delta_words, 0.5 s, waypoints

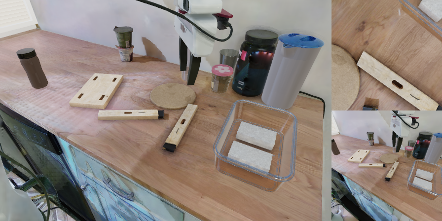R 55 261 502, -2 100 1, 19 2 -98, 80. Camera 468, -1 62 79, 100 1 0

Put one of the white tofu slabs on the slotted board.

R right 131 down 61 near 117 tipnear 1 cw 40 tipright 1
